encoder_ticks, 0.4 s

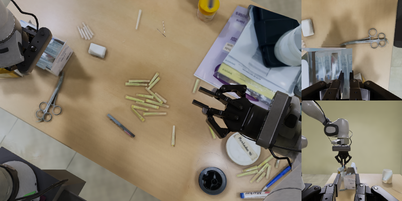R joints -120 -20 113 -137 93 70 -147, 442 -60 318, -6 100 0, 100 6 0, 30. L joints -24 -27 44 -159 27 134 86, 346 412 174, -2 0 -100, -100 -2 2, 13. Camera 240 -39 1095, 18 10 -98, 48 -87 0
682,1817,3333,485,3102,2840,371,30,1779,1739,2551,240,2352,3578,3021,13

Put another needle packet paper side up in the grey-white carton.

681,1817,3333,488,3103,2840,373,30,1715,1838,2616,299,2303,3638,3084,0
